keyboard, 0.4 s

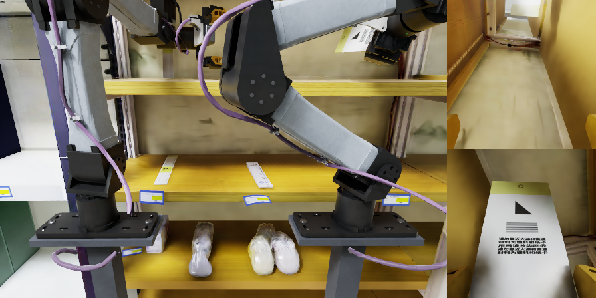R 335 -74 598, 12 9 99, 29 -95 5, 74. L 13 -79 757, 100 2 10, -1 99 -11, 93. Camera 293, 0 29 96, 100 0 0

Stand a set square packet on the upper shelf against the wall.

R> a37 r6 w28 i2 q13 l3 x4
